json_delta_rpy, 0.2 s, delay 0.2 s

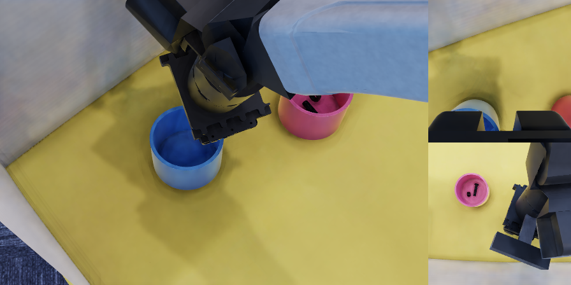R 323 33 41, 39 -15 -91, -32 -95 1, 6. Camera 121 214 555, 34 -30 -89, -64 -77 1

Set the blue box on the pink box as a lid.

{"arm": {"position": {"x": -0.7, "y": -5.8, "z": 36.7}, "rotation": {"roll": 0.0, "pitch": -0.7, "yaw": 0.1}, "grip": 0.00}}
